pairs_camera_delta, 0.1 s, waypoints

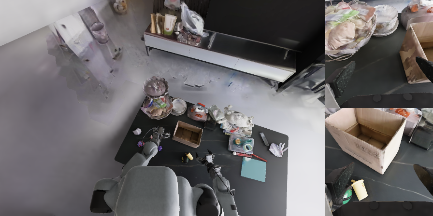R 318 347 1193, -17 -47 87, 98 -18 9, 100. L 15 173 1267, 32 -34 88, 92 35 -20, 100. Camera 1403, -1 -43 -90

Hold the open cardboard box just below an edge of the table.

L: position x=+55 y=+13 z=-7 rotation rx=-4.3 ry=-1.4 rz=+5.1
